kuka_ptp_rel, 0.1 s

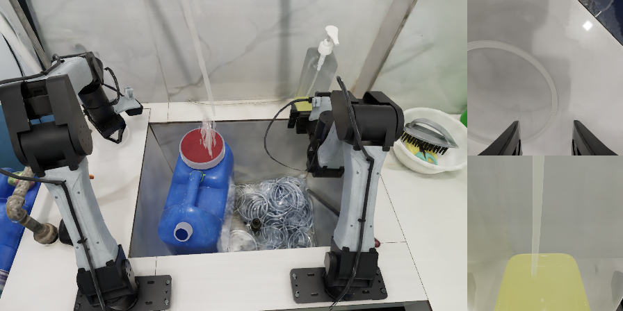R joints -5 134 45 81 -4 0, 505 -259 41, 99 -1 -14, -1 -100 0, 98. L joints 11 126 99 -62 -1 62, 417 316 47, 2 1 -100, -77 -64 -2, 38. Camera -117 0 721, 55 -2 -83, -5 -100 0

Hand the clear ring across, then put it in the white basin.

L: PTP_REL {A1 -0.03, A2 0.45, A3 -0.82, A4 1.37, A5 0.05, A6 -0.03}
L: GRIP(37.5)
